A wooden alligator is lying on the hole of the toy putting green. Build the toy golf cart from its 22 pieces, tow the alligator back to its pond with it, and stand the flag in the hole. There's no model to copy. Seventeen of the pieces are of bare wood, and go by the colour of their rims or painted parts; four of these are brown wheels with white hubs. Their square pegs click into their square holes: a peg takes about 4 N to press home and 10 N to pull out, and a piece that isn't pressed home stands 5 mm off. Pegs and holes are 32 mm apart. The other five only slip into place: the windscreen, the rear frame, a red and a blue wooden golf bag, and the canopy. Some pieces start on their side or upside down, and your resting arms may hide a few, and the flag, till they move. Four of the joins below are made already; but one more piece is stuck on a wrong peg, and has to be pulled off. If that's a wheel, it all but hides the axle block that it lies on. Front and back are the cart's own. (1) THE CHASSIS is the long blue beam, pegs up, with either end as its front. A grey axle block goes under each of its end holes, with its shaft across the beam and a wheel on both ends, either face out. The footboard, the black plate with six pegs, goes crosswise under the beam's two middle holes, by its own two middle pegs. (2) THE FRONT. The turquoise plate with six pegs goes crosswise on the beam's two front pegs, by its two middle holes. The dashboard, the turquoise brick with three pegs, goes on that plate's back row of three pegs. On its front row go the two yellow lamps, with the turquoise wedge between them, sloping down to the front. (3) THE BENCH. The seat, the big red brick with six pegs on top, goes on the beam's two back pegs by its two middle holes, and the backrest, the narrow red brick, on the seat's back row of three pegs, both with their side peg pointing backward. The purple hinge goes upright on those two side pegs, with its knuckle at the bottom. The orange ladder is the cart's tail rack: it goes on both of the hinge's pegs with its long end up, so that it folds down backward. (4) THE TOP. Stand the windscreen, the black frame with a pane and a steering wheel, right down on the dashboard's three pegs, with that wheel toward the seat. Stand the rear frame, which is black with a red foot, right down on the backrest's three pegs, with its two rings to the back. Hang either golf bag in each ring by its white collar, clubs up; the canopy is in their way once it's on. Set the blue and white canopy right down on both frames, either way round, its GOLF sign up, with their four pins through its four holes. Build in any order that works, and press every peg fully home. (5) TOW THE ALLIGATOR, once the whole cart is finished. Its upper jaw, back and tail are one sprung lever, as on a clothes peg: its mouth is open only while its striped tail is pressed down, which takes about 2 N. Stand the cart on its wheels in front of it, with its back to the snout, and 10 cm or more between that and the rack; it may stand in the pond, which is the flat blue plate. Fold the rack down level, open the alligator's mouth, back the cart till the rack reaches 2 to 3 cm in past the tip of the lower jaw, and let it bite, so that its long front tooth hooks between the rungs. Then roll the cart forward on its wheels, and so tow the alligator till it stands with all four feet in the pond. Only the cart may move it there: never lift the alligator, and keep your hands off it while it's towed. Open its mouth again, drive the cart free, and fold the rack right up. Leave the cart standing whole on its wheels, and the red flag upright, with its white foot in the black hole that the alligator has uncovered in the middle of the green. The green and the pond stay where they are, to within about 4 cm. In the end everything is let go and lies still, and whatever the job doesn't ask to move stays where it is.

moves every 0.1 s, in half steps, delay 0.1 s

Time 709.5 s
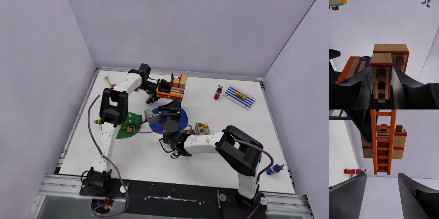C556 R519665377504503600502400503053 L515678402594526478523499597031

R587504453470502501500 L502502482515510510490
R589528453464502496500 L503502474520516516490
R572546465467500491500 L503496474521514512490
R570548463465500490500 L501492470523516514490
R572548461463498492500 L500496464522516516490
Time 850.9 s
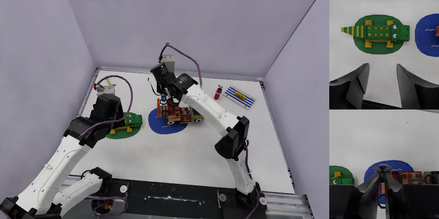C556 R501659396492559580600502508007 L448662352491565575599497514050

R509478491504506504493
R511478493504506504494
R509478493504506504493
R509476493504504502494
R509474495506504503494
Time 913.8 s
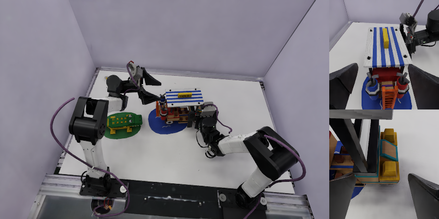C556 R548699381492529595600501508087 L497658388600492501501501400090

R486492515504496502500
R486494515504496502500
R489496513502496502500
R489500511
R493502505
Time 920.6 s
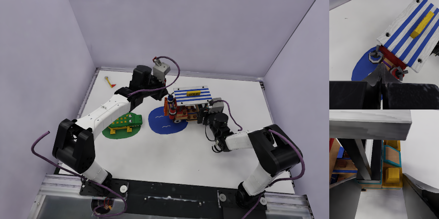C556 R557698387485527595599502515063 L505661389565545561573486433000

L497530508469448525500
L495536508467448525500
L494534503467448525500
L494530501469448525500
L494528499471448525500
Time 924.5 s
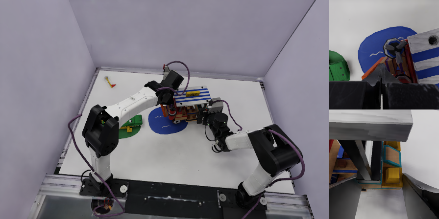C556 R556698387483527595599502517063 L498681388505572569599504489000

R506502501 L448514513552506487500
R504502500 L457506530560506484500
R504500500 L462504538564502483500
R504500500 L468500541566502483500
L482500540556500484500
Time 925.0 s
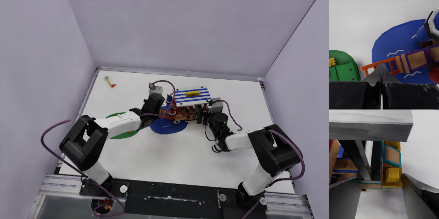C556 R556698387483527595599502517063 L487698384510556582599504485000

L486494539544498486500
L488492539531496491500
L488498535523494494500
L489498531519494496500
L489498529517494496500
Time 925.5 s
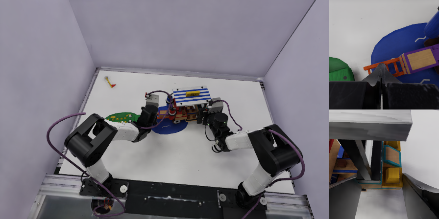C556 R556698387484527595599502516063 L487704385514545588599501483000

L487492527514494497500
L485492525512494499500
L486498521508494501500
L486504519506494501500
L486510517506494503500
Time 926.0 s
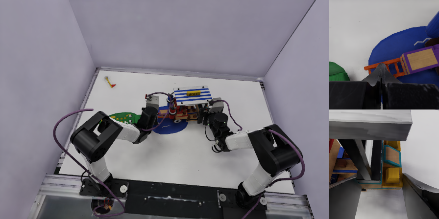C556 R557698387486527595599502514063 L487705387515540590599500483000

R496500500 L484516514504494502500
R494502499 L485518510502494504500
R492502497 L481518506499494506500
R488502497 L479518504497494506500
R488502497500494500490 L478518502495494508500
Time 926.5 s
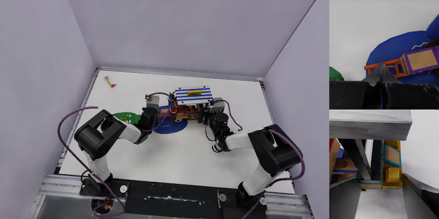C556 R559698387488527595599502512063 L489705389516537592599498483000

R488502497500494500490 L478518502495494508500
R488502497 L478518502495494508500
R488500497 L478518502495494508500
R488502497 L478518502495494508500
R488502497 L478518502495494508500
R490502497 L478518502495494508500
R490502497 L478518502495494508500
R490502497 L478518502495494508500
R490502497 L478516500495494508500
R490502497 L478518500495494508500
R490502497 L478516500495494508500
R490502497 L478516500495494508500
R492502497 L478516500495494508500
R492502497 L478518500495494508500
R492502497 L480516500495496508500
R492502497 L478516500495494508500
R494502497 L480516500495496508500
R494502497 L480516500495496508500
R494502497 L480516500495496508500
R494502497 L480516500495496508500
R494502497 L480516500495496508500
R494502497 L480516500495496508500
R494502497 L480516500495496508500
R494502497 L480516500495496508500
R496502498 L480516500495496508500
R496502498 L480516500495496508500
R496502498 L480516500495496508500
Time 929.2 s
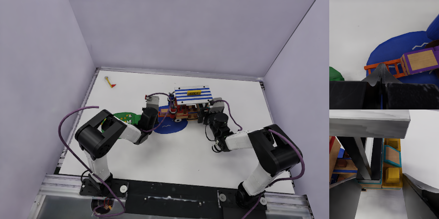C556 R558698387487527596599501513063 L488705389515536592599498484000

R496502500 L480516500495496508500
R496502500 L482516500495496508500
R496502500 L482516500495496508500
R496502500 L482516500495496508500
R496502500 L477492492495494508500
R496502498 L470470481495490508500
R496502500 L461462454495484508500
L455456431500478504500
R514500503 L463454434504478500500
R527500507500512498490 L467450434508476497500
R543500511500522498490 L477454433507480495500
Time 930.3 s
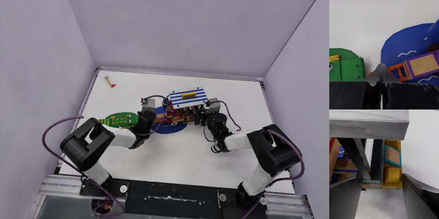C556 R551698386474527593596502527063 L480701379503539592600504495000

R549500513500528498490 L479460431505480492500
R549500513500528498490 L487468452505486492500
R545500511500526498490 L486474458503486492500
R543500511500526498490 L488482461503488494500
R541500510500524498490 L490482459503490494500
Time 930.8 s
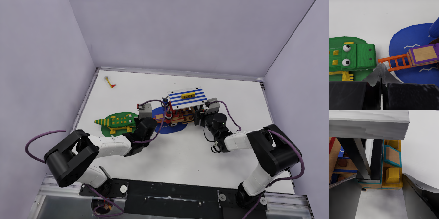C556 R551698386474527593596502527063 L476696369494536593600505504000

R539500510500524498490 L494478465503492492500
R535500508500522498490 L495480471503494492500
R531500507500520498490 L495482473503494494500
R526500505500516498490 L497484474503496494500
R522500504500512498490 L499484474501496494500
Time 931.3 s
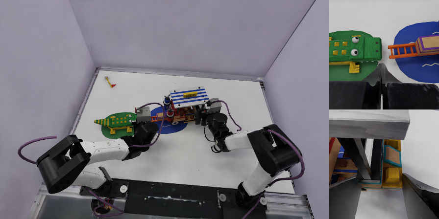C556 R554698386480527594598502521063 L474694365490535593599505509000

R514500503500508498490 L499484476501496494500
R508500501 L500486480501498492500
L503486486503500492500
L507484491503500492500
L509486493503502492500
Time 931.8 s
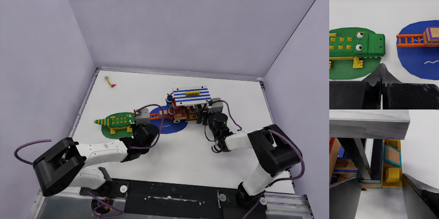C556 R556698387484527595599502516063 L473694363488535593599505511000

L509488493503502492500
L511486493503502492500
L509488495503502494500
L504492496
hold
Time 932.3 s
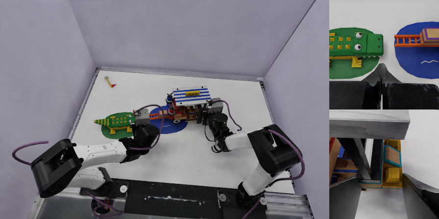C556 R556698387484527595599502516063 L474692362489534593599502511000

hold
hold
hold
hold
L473500507484500496500
L444502514468498495500
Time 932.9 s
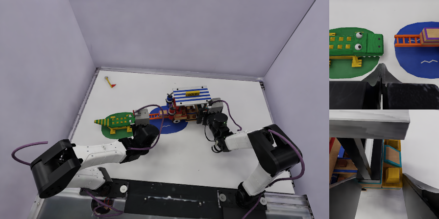C556 R556698387484527595599502516063 L474693361489535593599502511000

L422502518455498491500
L420504520449500491500
L429514511443510490500
L433524505437514491500
L433522503435518491500
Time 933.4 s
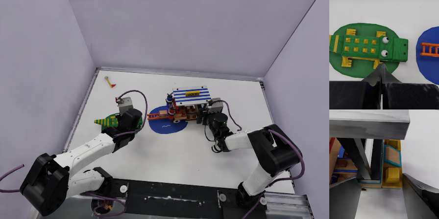C556 R556698387484527595599502516063 L453691367482558579598499522000

L439518504437518489500
L439520504437520487500
L439522502437520487500
L438518502439518486500
L437514504441518484500
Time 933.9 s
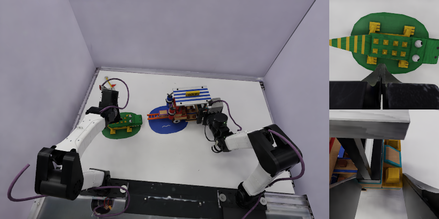C556 R556698387484527595599502516063 L436693371485583554597502524000

L462510496457518485500
L466508494461516486500
L473508493465514486500
L468504503467512487500
L468506503473508489500
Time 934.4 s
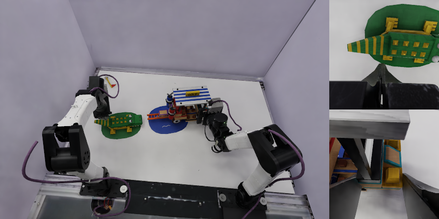C556 R556698387484527595599502516063 L426693372490594533598503522000

L478510496477508490500
L488514495481510490500
L490514499485508490500
L490516501487506491500
L487514505489506491500
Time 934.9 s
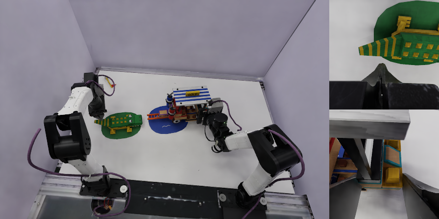C556 R556698387484527595599502516063 L422696372491597522598504521000

L489512507491506491500
L489512507491504489500
L493510505493504489500
L498506504495504489500
L502504504497506492500
